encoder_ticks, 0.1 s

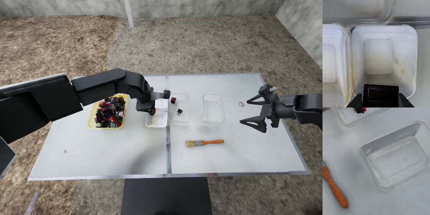R joints 1 47 3 -95 -49 52 52, 455 -299 195, 34 54 -77, 85 -53 -1, 99. L joints 51 -29 -79 80 49 -38 -57, 506 72 123, -4 -28 -96, -100 3 3, 31. Torso joints 40. Base. Camera 220 27 640, 49 1 -87, 0 -100 -1
2058,2586,2078,964,1495,2642,2637,99,2629,1724,1146,2957,2600,1611,1400,31,40,0,0,2048

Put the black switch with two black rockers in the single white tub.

2058,2586,2078,964,1495,2642,2637,99,2622,1736,1146,2944,2578,1612,1420,27,40,0,0,2048
